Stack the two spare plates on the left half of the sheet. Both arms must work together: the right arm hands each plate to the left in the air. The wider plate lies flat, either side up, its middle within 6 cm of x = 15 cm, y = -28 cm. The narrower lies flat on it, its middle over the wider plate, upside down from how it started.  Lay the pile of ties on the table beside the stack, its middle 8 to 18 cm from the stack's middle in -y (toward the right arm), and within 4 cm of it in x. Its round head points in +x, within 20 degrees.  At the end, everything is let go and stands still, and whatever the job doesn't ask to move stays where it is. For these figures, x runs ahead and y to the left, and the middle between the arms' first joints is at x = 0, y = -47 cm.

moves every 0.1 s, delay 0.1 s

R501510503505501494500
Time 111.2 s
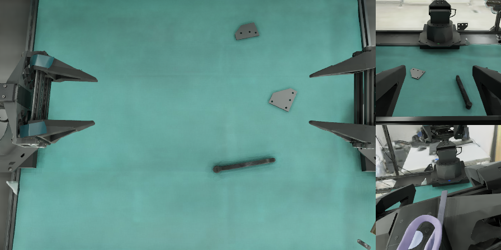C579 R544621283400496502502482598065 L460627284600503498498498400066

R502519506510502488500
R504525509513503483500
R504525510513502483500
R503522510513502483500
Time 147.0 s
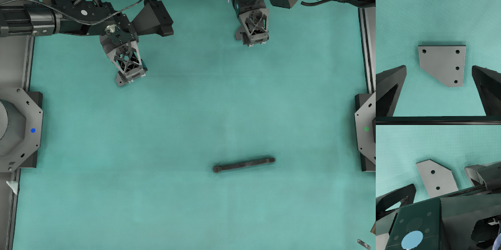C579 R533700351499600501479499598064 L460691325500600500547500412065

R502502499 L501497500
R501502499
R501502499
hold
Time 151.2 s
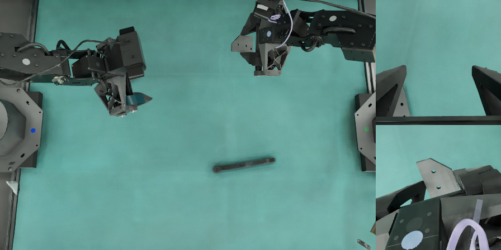C579 R526674329448581528503469595037 L475672305559580512521499402065

R485476464502497524490 L513486478504507482500
R485476465500497525490 L513487478503507482500
R485476464499496525490 L514487479503507482500
R486477465497495524490 L515487480502507482500
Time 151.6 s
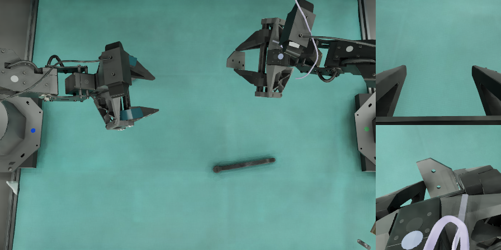C579 R522668317427563527509469595037 L480666298577564509512500401065

R486477466496495523490 L516488480502506482500
R486477466496494523490 L518490480501506482500
R487478465495494522490 L519492482500505482500
R487479466494494522490 L522494485500504482500
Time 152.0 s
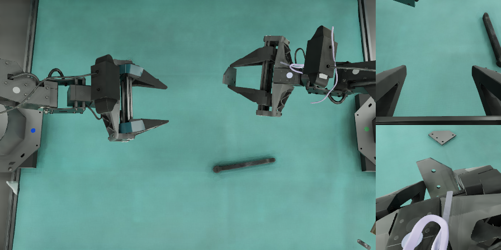C579 R518661305412542521511477597037 L487659290590543504504500400065

R488481466493494521490 L523496486501504482500
R491487477495495514490 L515501490500502489500
R493489480495495512490 L516501495500501489500
R493490481494495512490 L520501497500501488500
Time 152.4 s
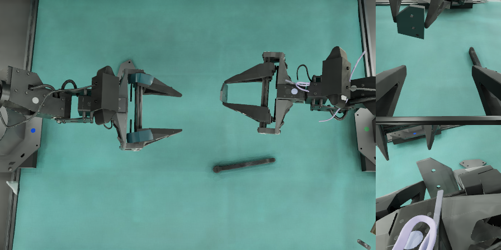C579 R514655296404523512509486599037 L494656286597524500500500400065

R492490480494495512490 L521499497501501487500
R495494484497496508490 L514500497500501492500
R495494486497497507490 L511501499500500494500
R496496489497497506490 L510503499500500494500
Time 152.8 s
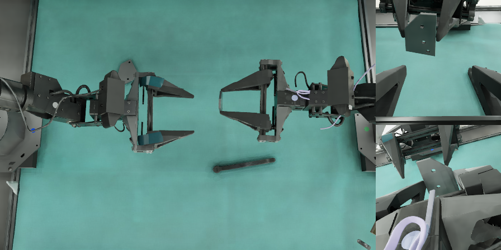C579 R512652291401512507506492599037 L500655285599512499499500400065

R496495488496497506490 L510503499500500494500
R497496488497497505490 L509503499500500495500
R497496488497497505490 L508503500500500496500
R497496489497497505490 L508503499501501495500
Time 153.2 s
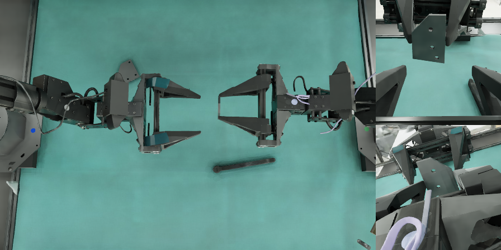C579 R511651287400505504504496600037 L503655285600504499499499400065

R496495489497497505490 L509503499501501495500
R497497492498498504490 L506503501500500497500
R498498494 L503503501
R498498497 L501503501
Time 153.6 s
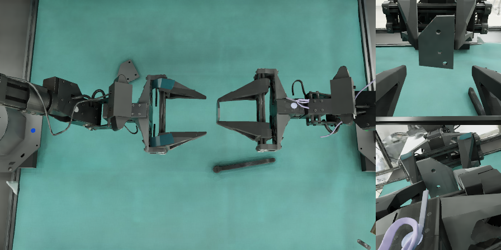C579 R511650285400501502502499600037 L505655285600499499499500400065

R498499497 L501503502
R498498497 L500504501
R499498497 L500503501
R499498499 L500502501
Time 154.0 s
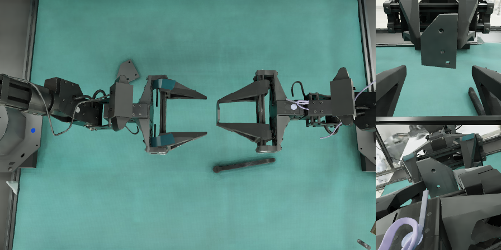C579 R511650285400501501501499600037 L505656284600499499499500400065

R499499499
R499498499
R499498500
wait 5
L505500500
L510499499499500500500
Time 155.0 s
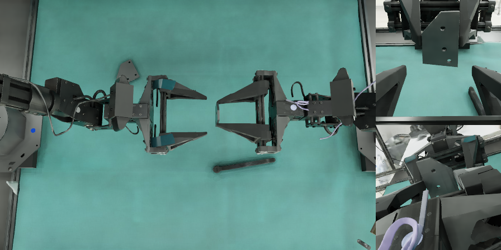C579 R511650284400500501501499600037 L506656284600499499499500400065

L510500498
L509500499
L508500499
L509499499
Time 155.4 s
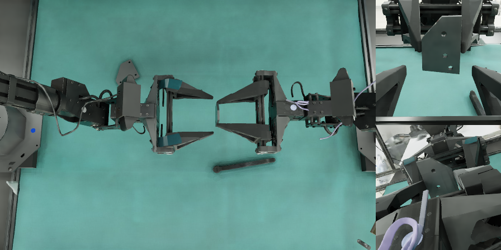C579 R511650284400500501501499600037 L509656285600500499499500400065

L509501499
L509500499
L505499499
L502500499
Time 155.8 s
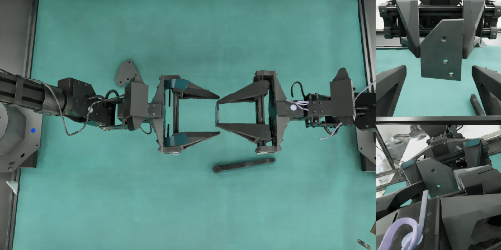C579 R511650284400500501501499600037 L512656285600500499499500400065

L501499499
hold
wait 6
L500499499499500500460
L500499499499500500460
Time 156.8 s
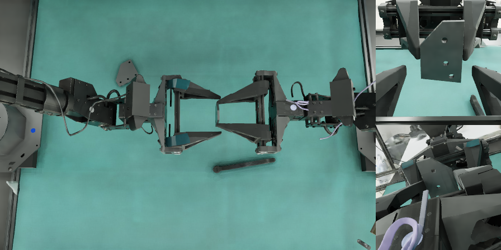C579 R511650284400500501501499600037 L512656285600500499499499400051

L500499499500500499460
L500500500500500500463
L500499500500500500463
L500500500500500500463
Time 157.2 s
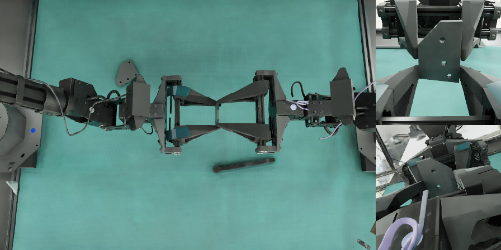C579 R511650285400500502502499600037 L512656284600500499499498400038

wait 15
R499500500500500500528
R500500500500500500528
R500500500500500500524
R500502500500500499506
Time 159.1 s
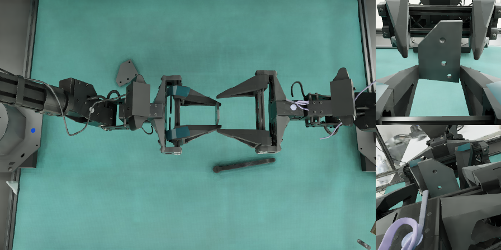C579 R510650284400500501501499600061 L512656284600500499499498400038

hold
R500502500
hold
R511502500500500495500 L485501503500499505490
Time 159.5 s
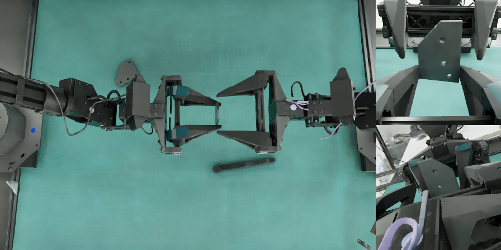C579 R510650284400501501501499600064 L512656284600500499499498400038

R523503500500500491500 L470504504500499510490
R522505500500500491500 L471503504500499509490
R520511498500500487500 L470507509500498513490
R519517496500500482500 L468513514500497519490
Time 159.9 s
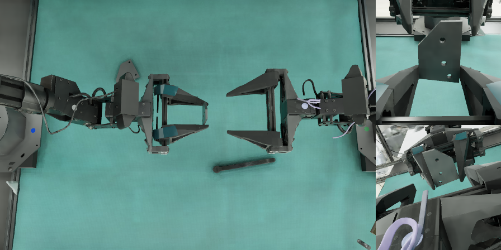C579 R516649284400508501501498600064 L505656285600509499499498400038

R518521493500499479500 L465516520499495522490
R516524492500499479500 L465517523499494523490
R513525491500499478500 L466520523499494523490
R511525490500498478500 L466520523498493523490
